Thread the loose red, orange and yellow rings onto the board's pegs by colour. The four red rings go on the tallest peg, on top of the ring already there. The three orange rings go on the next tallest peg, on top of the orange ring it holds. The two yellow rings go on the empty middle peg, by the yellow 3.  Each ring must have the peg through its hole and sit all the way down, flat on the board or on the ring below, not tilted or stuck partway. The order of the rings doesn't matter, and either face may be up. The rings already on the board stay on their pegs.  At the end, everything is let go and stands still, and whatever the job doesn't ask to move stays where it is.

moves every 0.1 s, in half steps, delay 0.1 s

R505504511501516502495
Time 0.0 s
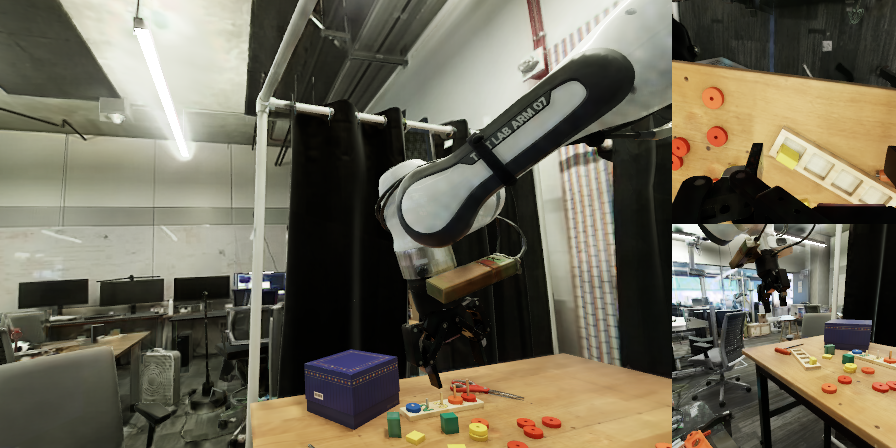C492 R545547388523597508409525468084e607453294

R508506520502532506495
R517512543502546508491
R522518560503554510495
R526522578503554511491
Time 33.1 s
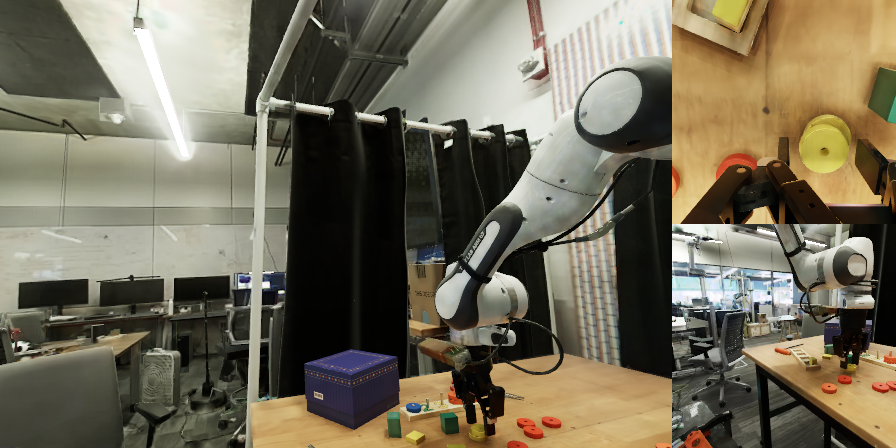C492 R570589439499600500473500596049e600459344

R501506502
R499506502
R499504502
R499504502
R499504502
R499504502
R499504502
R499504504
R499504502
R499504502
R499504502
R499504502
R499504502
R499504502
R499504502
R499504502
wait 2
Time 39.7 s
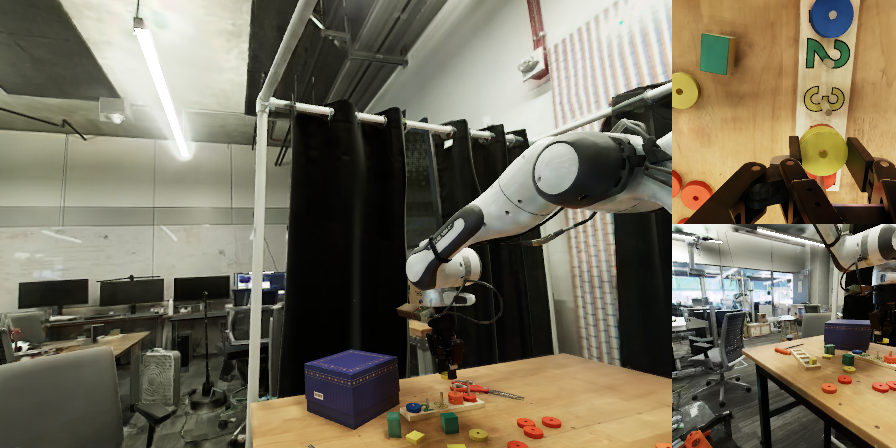C492 R566572475500600500475500597035e597472364

R493508517
R493504512
R492500509
R494498506
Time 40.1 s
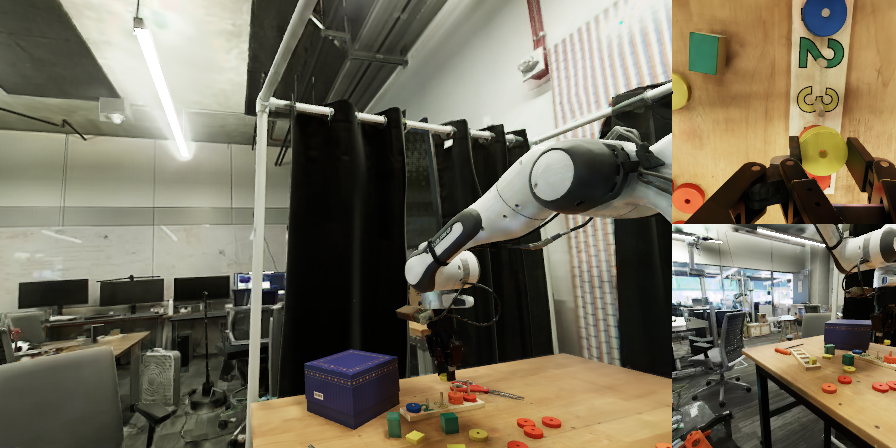C492 R566573476500600499475500597035e596474365

R495498504
R496500501
hold
hold
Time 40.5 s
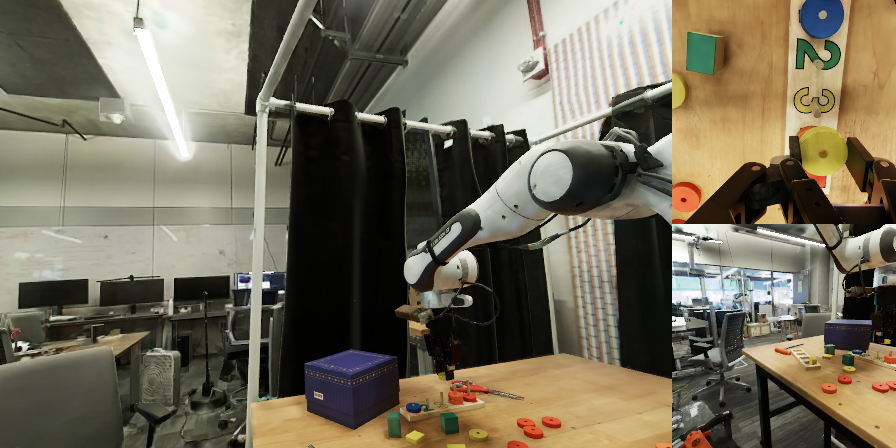C492 R565573477500600500473500596035e596474366

R489506499
R480508496
R475518495
R476522497
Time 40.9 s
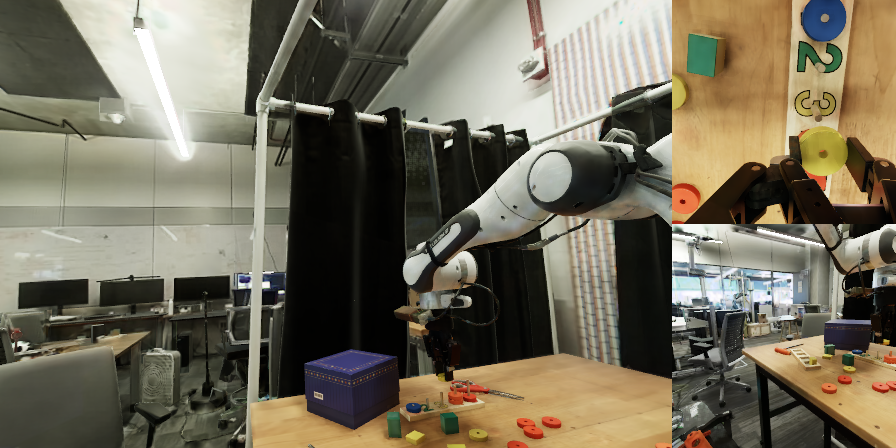C492 R563574476500600499472501596035e596474366

R481524500
R488524502
R492522507503504503490
R494522508505504503490
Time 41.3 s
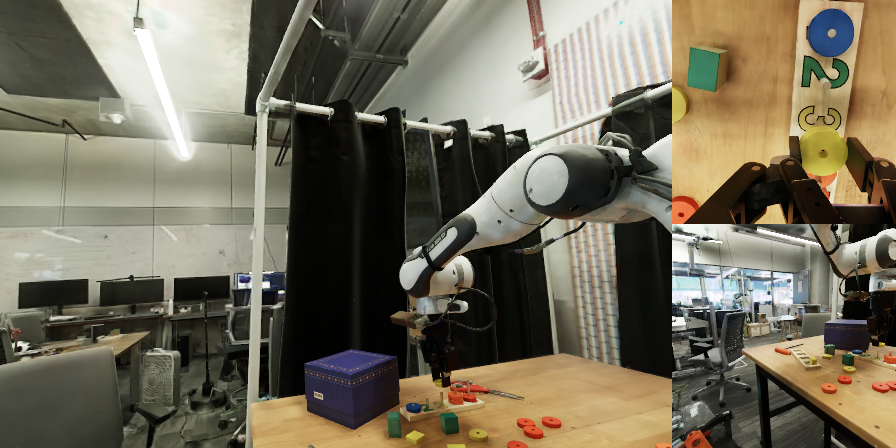C492 R562577475500600498471502596035e595475367

R494518508505504503490
R495516506505504503490
R495514504505504503490
R497510503505504503490
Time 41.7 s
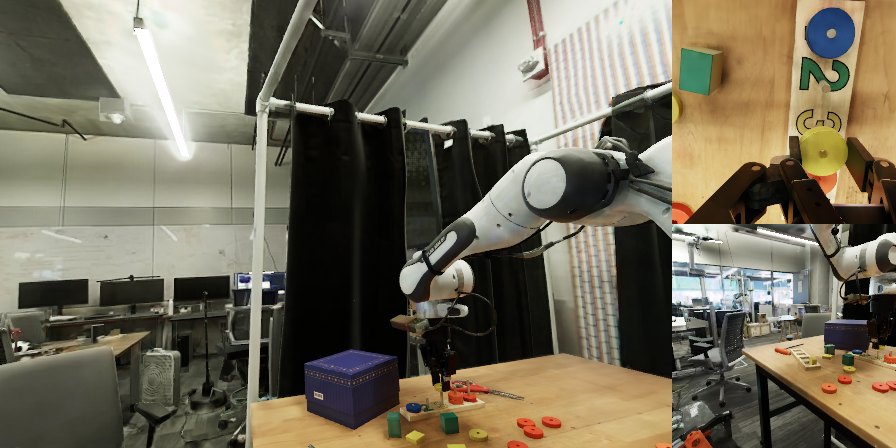C492 R562579476500600498471502596035e595476368

R497508503505504503490
R496506501504504501490
R496504501504504501490
R496504501504504501490
R498502501504504501490
R498502501504506501490
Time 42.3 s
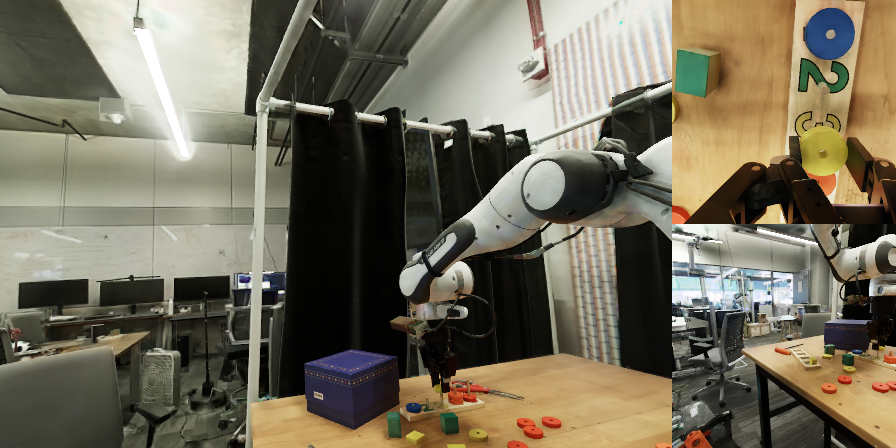C492 R561580476500600498471502596035e594476368

hold
hold
R499504498
R499504498
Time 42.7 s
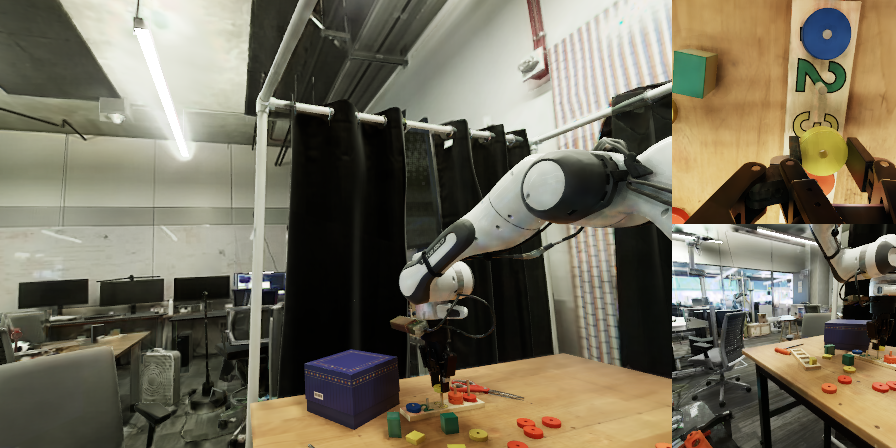C492 R561580476500600499472501596035e594476368

hold
hold
hold
hold
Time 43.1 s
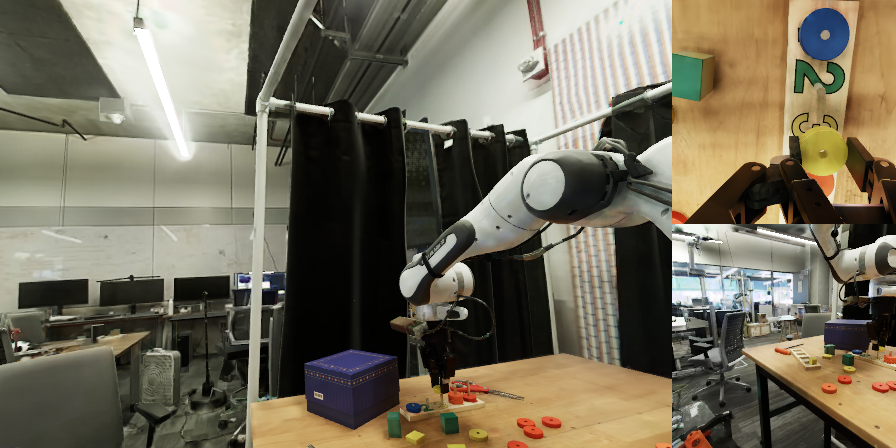C492 R561581476500600499473500596035e594476368

R501498496
R501498496
R503498495
R503498495
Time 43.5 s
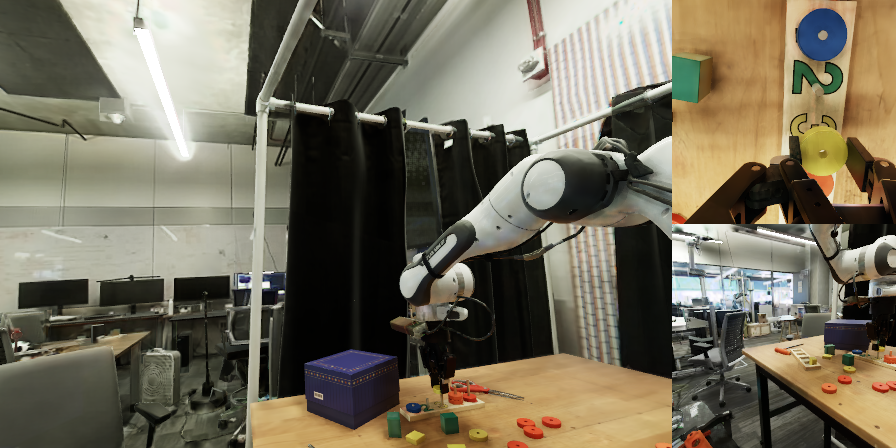C492 R561581477500600500473500596035e594476368

R503498495
R503498495
R503496495
R503492495
R503494495
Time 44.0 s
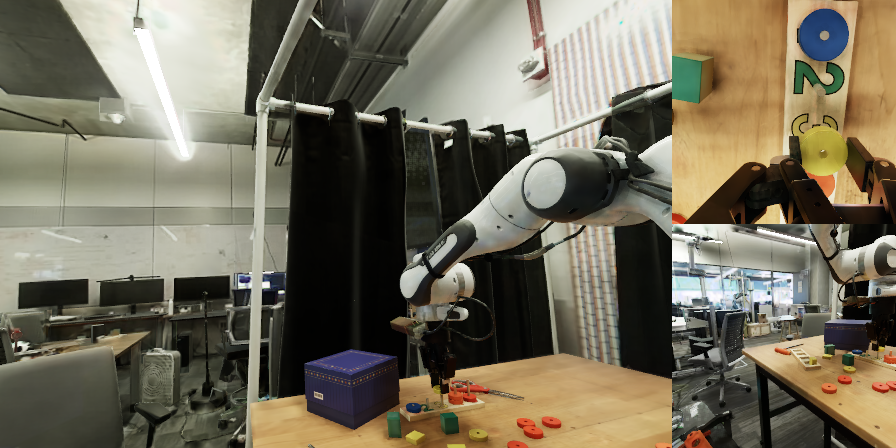C492 R561581476500600500473500596035e594476367

R501498498
hold
hold
R501496502
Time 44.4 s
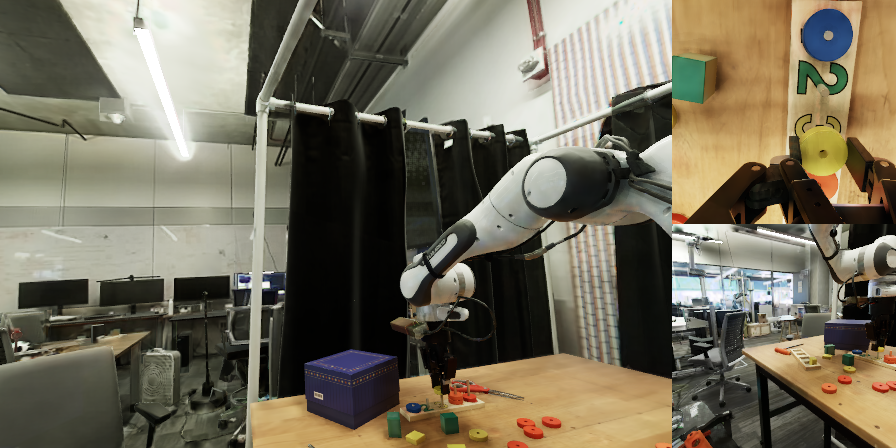C492 R561581476500600500473500596035e595476367

R501496502
R501496502
R501496502
R501496502
R501496502
R501496502
R501496502
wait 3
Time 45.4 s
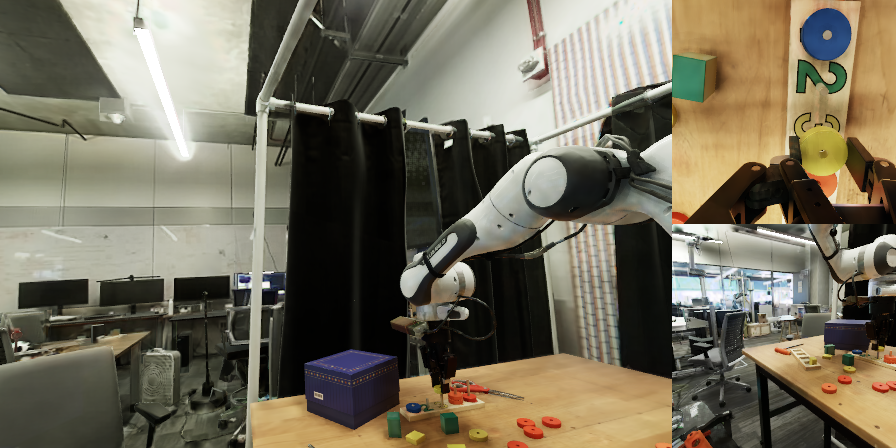C492 R561581476500600500473500596035e595476367

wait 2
R501506502
R499512502
R499516504
R498522507
R496524507
R496528507
R497530509
R497528509
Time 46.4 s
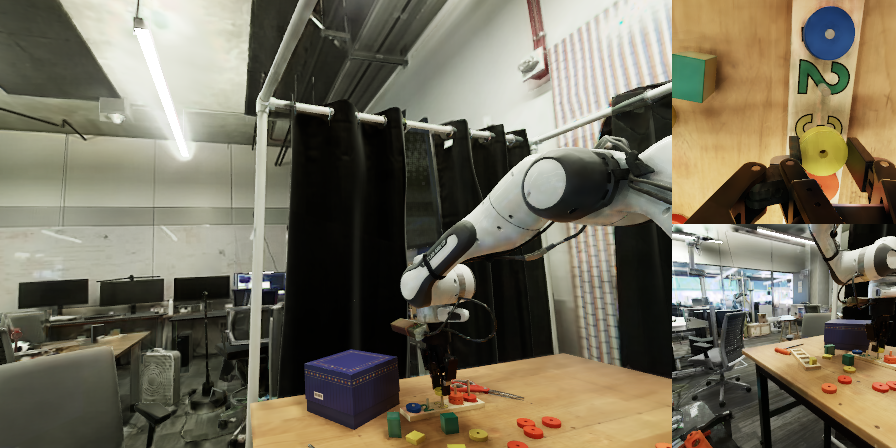C492 R561582476500600500473500596035e594476367

R497528509
R496528507
R496526507
R496528507
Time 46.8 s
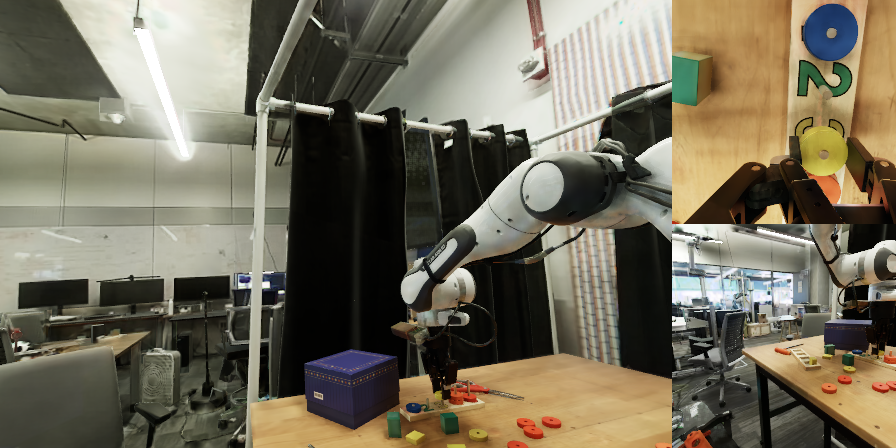C492 R561585476500600500473500596035e594477368

R496528507
R496526507
R496528507
R495528506
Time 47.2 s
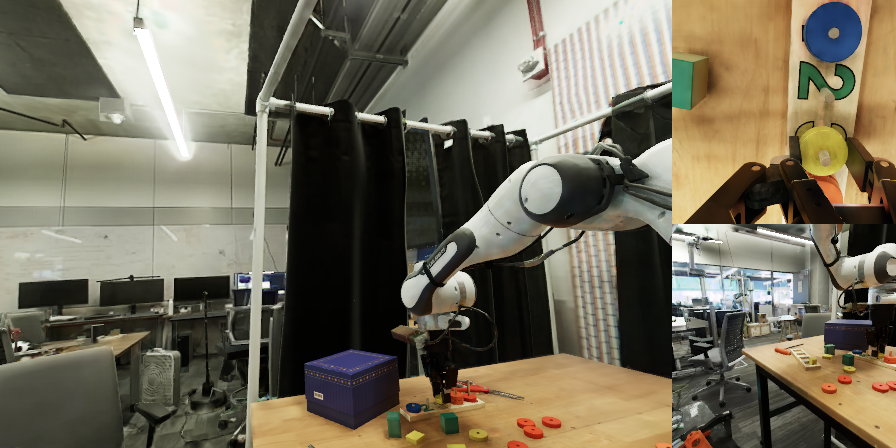C492 R561587476500600500473500596035e594478369

R495526506
R495522506
R498516507
R498514507
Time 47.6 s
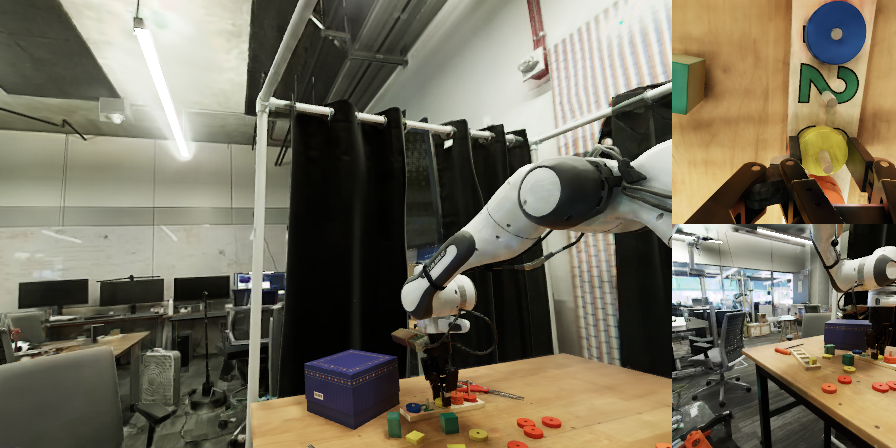C492 R561588476500600500473500596035e594478369

R498514507
R498514507
R497514505
R497514505
R497514505
R497514505
R497506505501500502519
R497498505501500502519
R497484505501500502519
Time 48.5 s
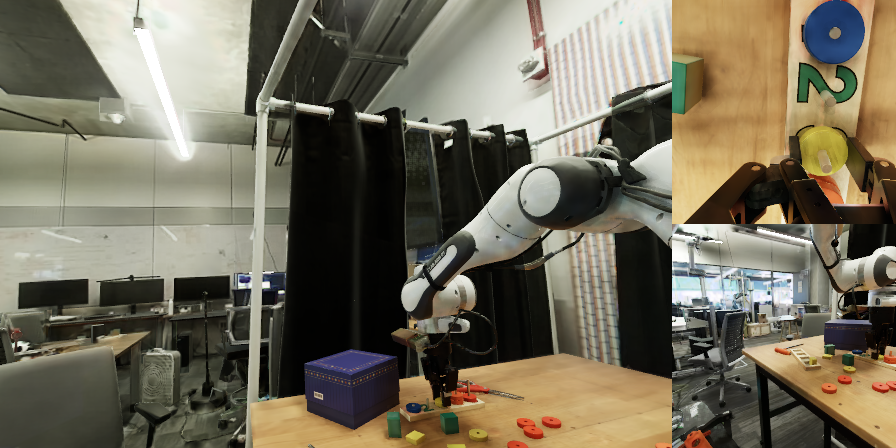C492 R561588476500600500473500596041e594478369

R497468503498500501512
R498440501498500501505
R500412494
R507412462
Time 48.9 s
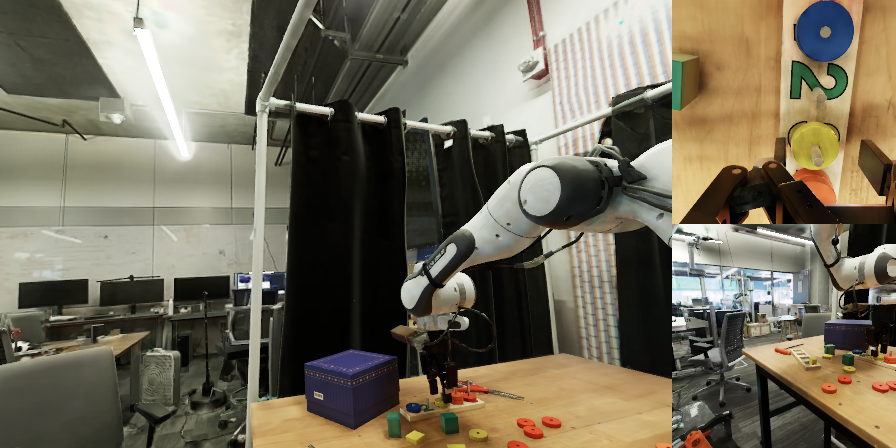C492 R561585478500600501473499596054e594477369

R511422432
R515438405
R519462385
R520478375
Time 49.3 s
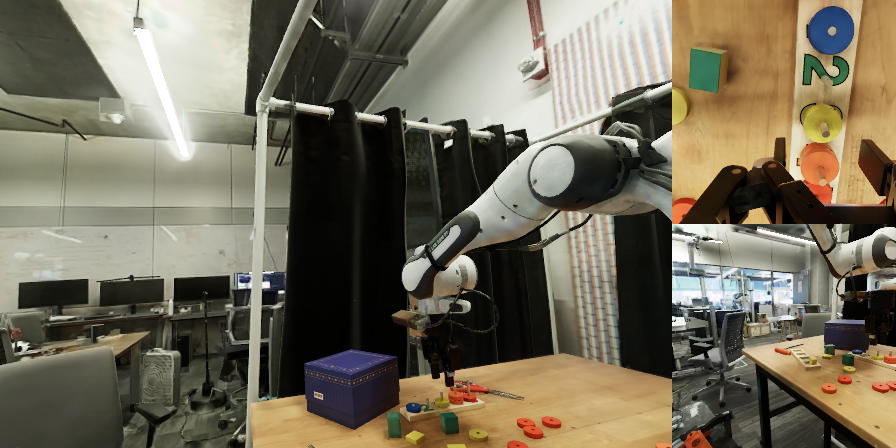C492 R563575471501600501473499596054e596470361

R520486373
R513490400500502506500
R512500402500502506500
R513510404500502506500
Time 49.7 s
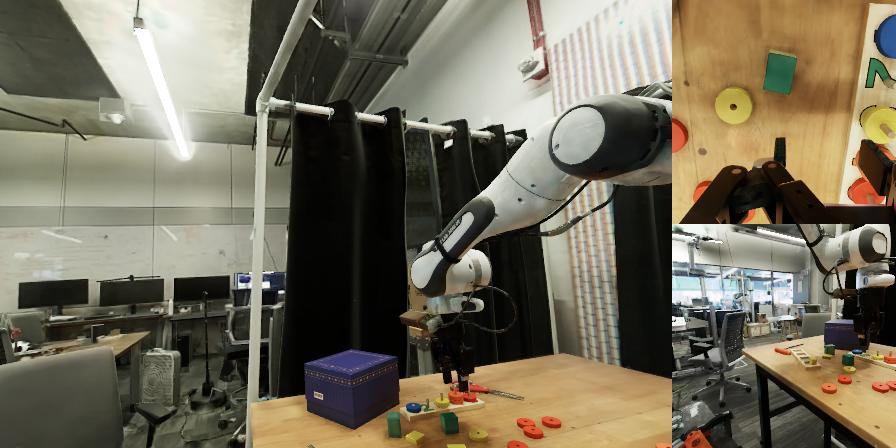C492 R566574457502600500473501596054e598463351

R515516404500502506500
R510512417500502506500
R507516433500502506500
R504518451502502506500
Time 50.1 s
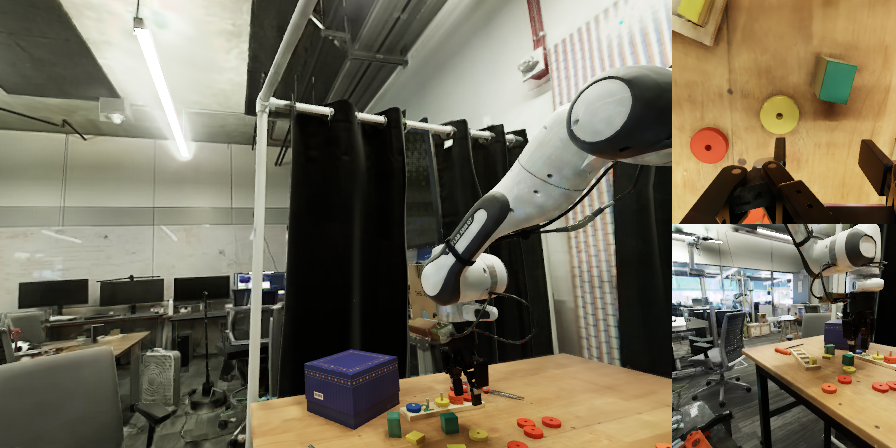C492 R569578447502600499473501596054e599460345

R501520462502502506500
R499520469500504506500
R499514475
R497506482
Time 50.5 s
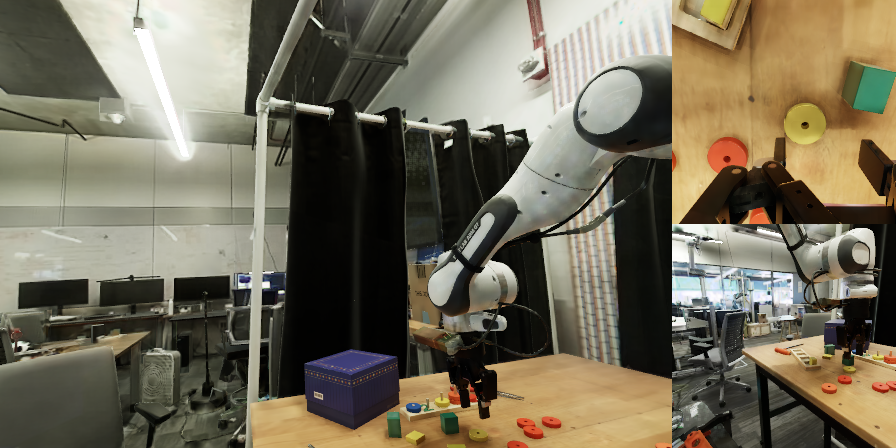C492 R569583442501600500473501596054e599459343

R496504487
R495504491
R496508493
R496510493
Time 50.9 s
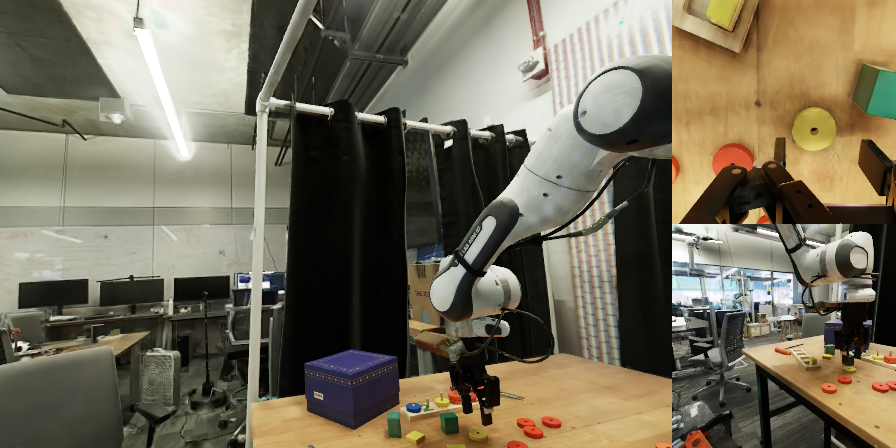C492 R570585441501600500473501596054e599459343

R494508495
R495504497
R494500500
R494498502
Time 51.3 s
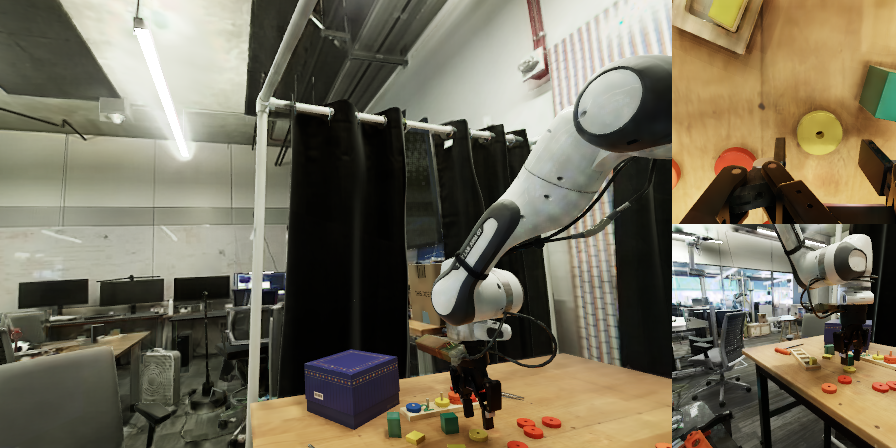C492 R570586440501600500473500596054e599459343

R494498502
R496498501
R496498501
R496498499
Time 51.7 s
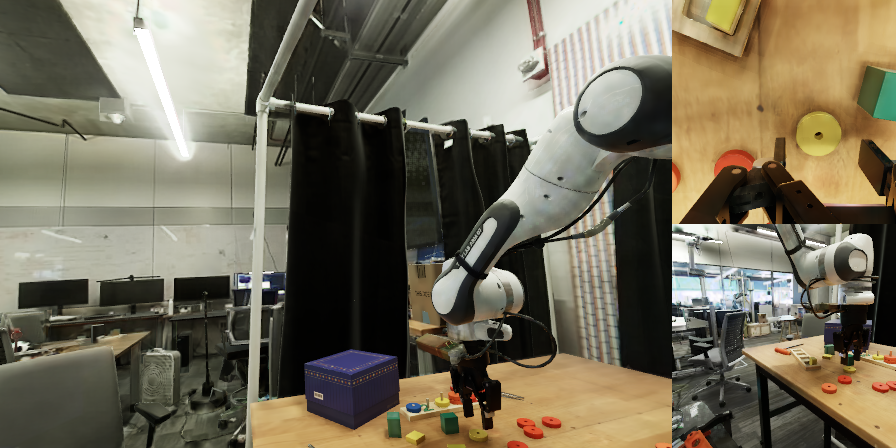C492 R570586441499600500475500597054e599459343

R496498499
R496498499
R496498499
hold
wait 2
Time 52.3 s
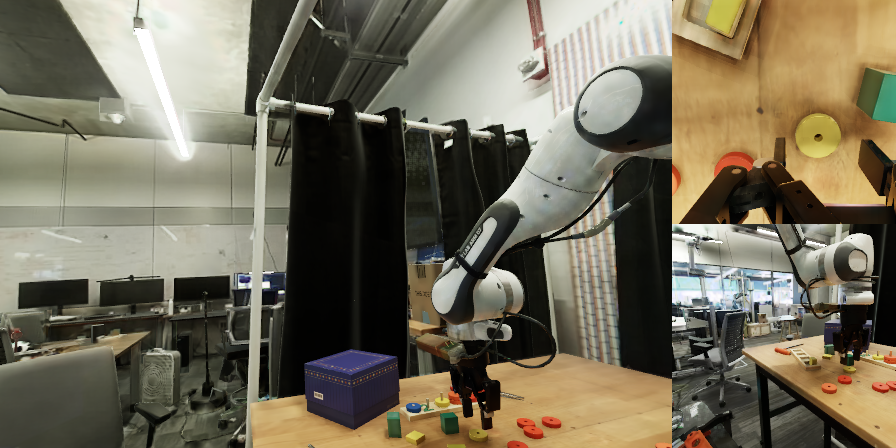C492 R569586440499600500475500597054e599459343

hold
hold
hold
R500510500
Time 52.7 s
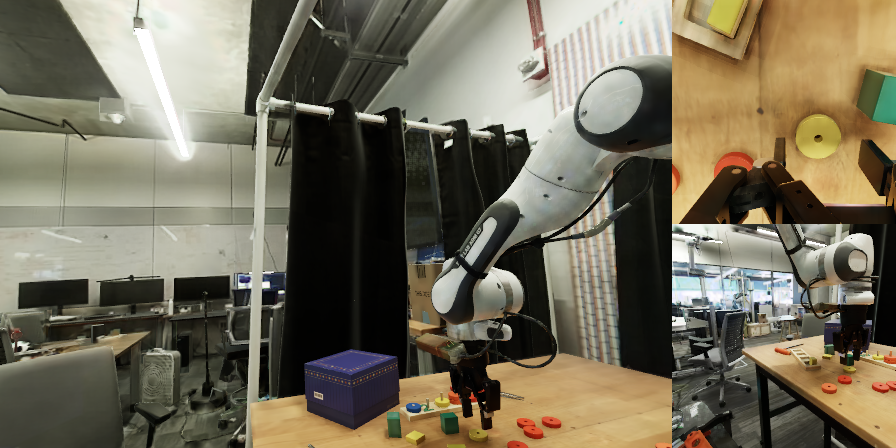C492 R569586440499600500474500597054e599459343

R500520500
R500528500
R502528499
R502530499
R502528499
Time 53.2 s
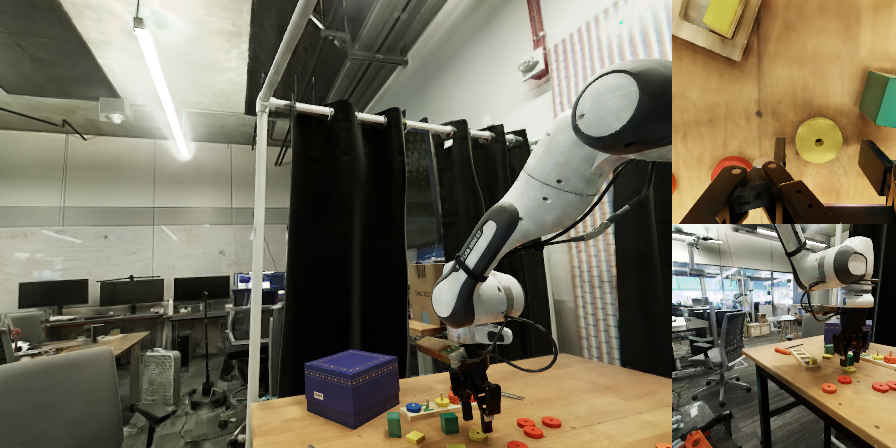C492 R569588440499600500474500597054e599459344

R502528499
R502524499
R502524499
R502524499
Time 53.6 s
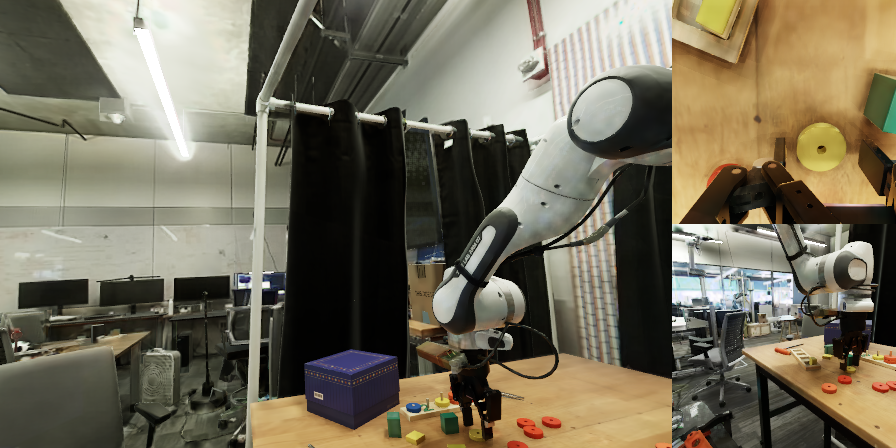C492 R569591440498600500474500597054e599460346

R502520499
R504516499
R504512499501500498460
R504508499501500498460
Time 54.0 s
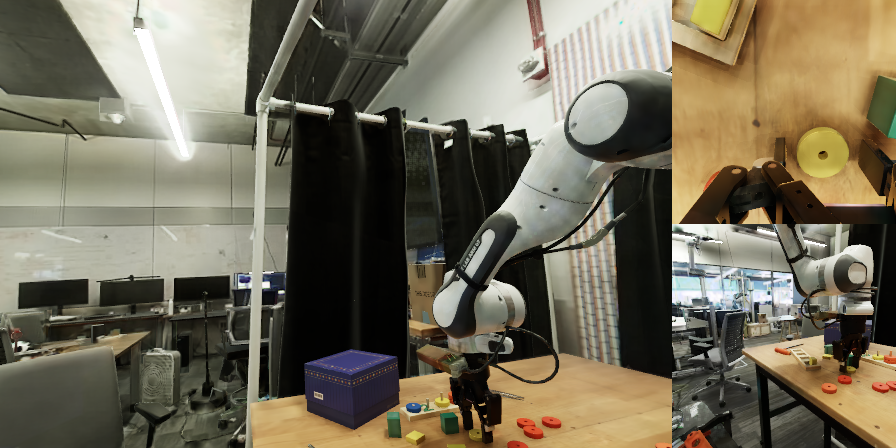C492 R569593440498600500474500597051e599461347

R504508499501500498460
R504508499501500498460
R504508499501500498464
R504508499501500496464
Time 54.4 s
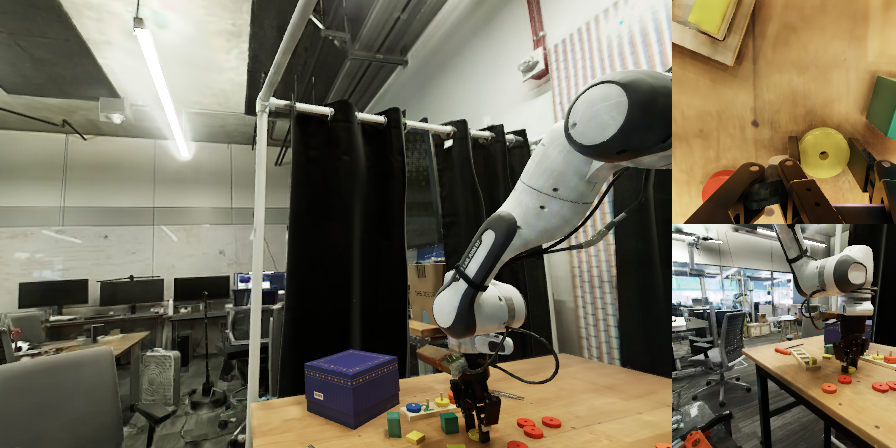C492 R569593441498600500474500597036e599461347

R504508499499500496464
R504508499
R504508499
R504508499
R504508499
R504508499
R504508499
R504508499
R503508497
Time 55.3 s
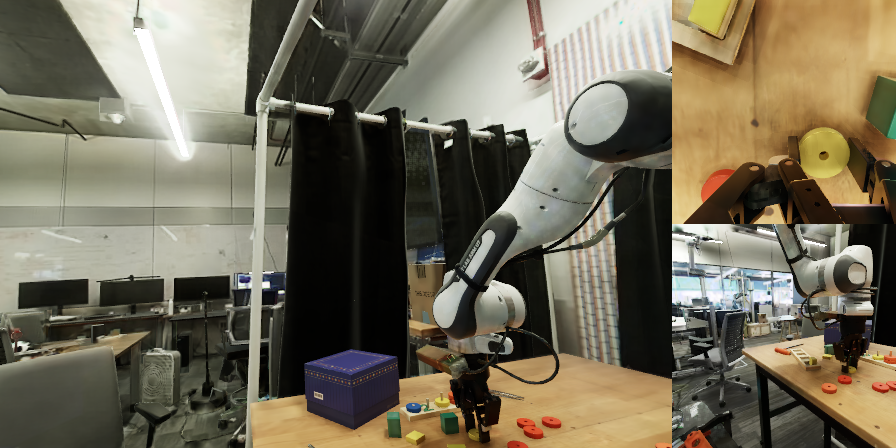C492 R569593441499600500474499596036e599461347

R503508497
R503508497
R503508497
R503508497
R503490497
R503472497
R504444499
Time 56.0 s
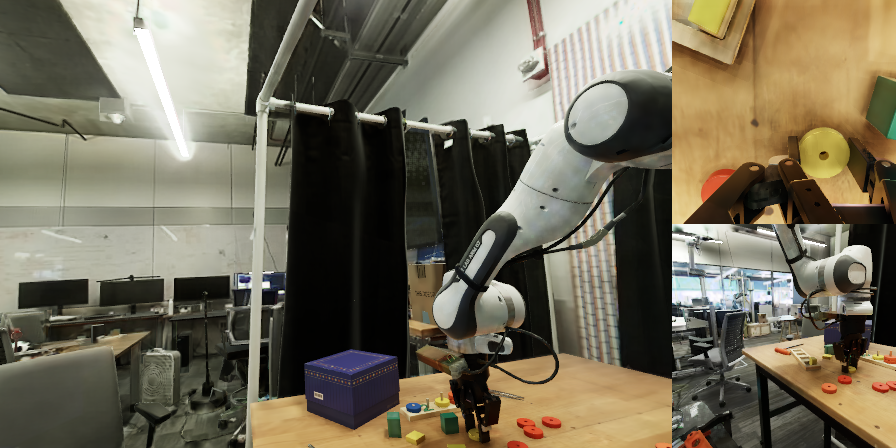C492 R569593441499600500473500596036e599460346

R502418501
R500390527
R496372549
R493394573
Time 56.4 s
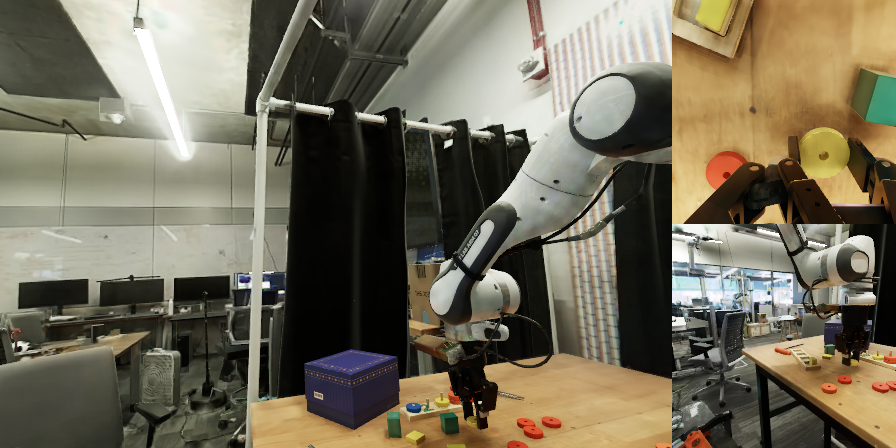C492 R569582444500600499474501597036e599460345

R493424586
R492454590
R490480597
R489494602
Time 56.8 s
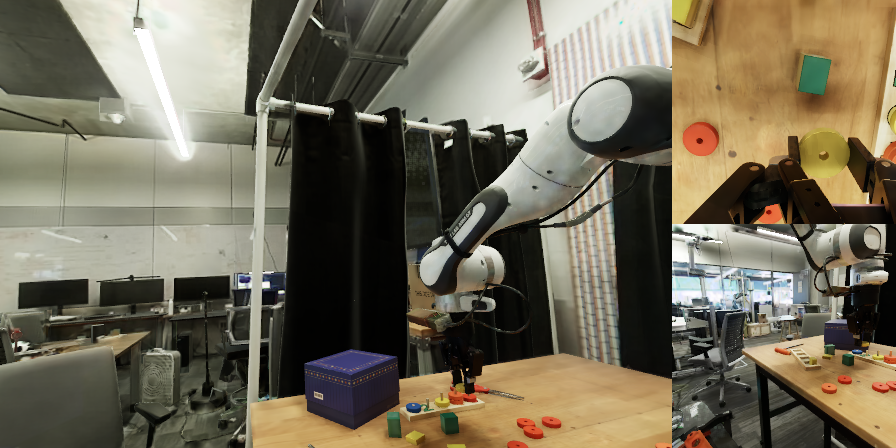C492 R568573454500600501475499597036e599461347

R490498597
R491498580
R492496569
R493492559
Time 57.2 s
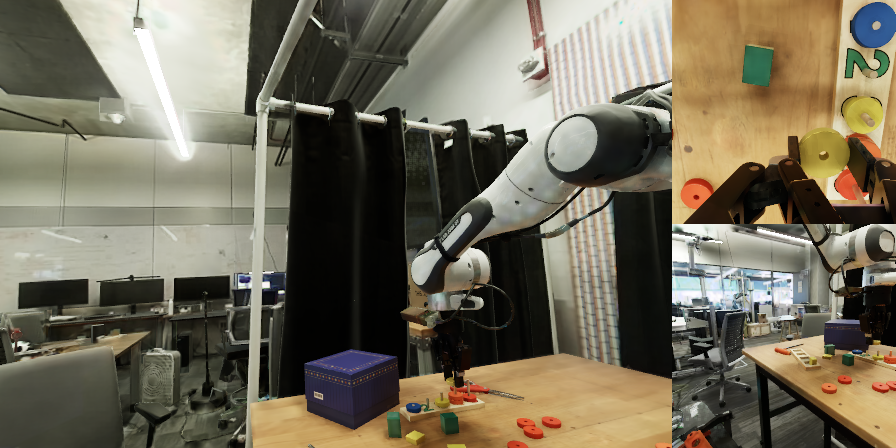C492 R566574467500600500476500597036e597467357

R494490550
R496488543
R497488537
R498488528
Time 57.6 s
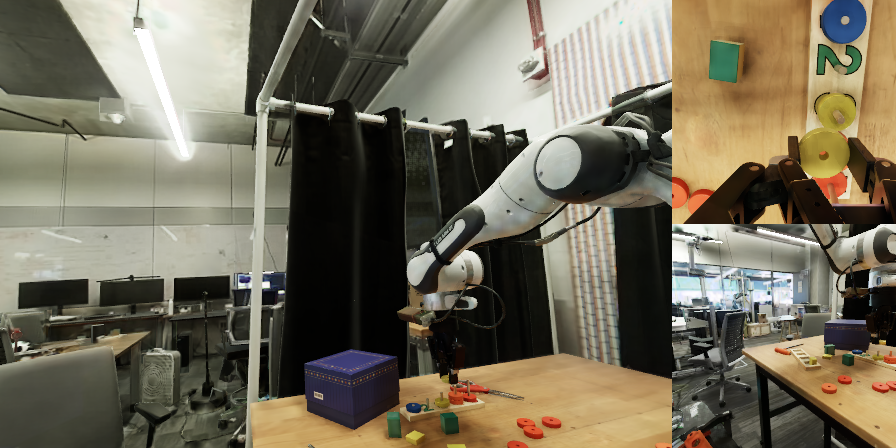C492 R565574472500600500476500597036e596471362

R499492523
R498496521
R498498521
R500498519
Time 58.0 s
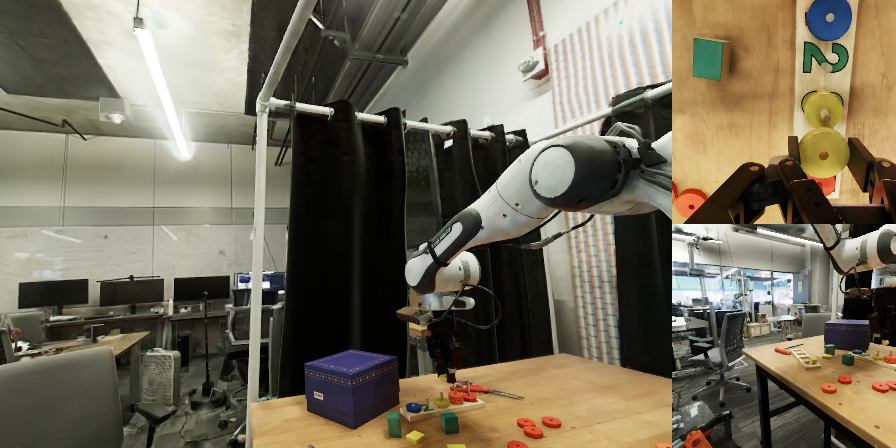C492 R565575475500600500476500597036e596473364

R500494515
R501490510
R500488506
R499486504
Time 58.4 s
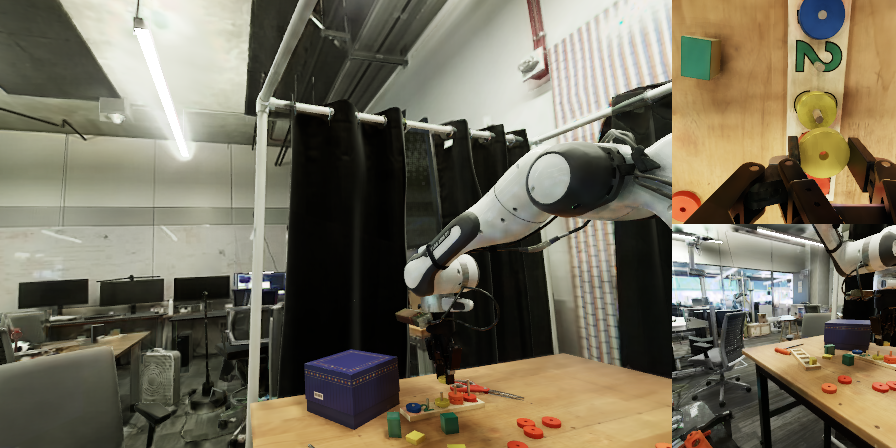C492 R565575477500600500475500597036e596474366

R499488502
R498494501
R500498500
hold
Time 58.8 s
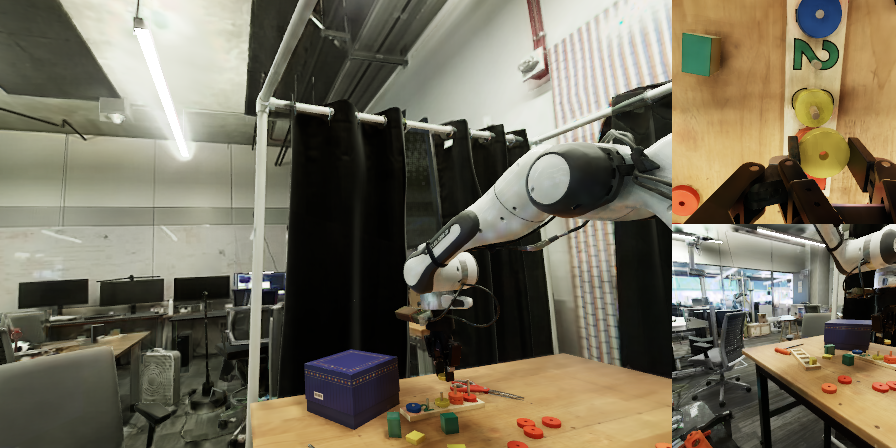C492 R565574477500600500475500597036e596474366

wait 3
R488500495
R479504494
R474514491
R477522492
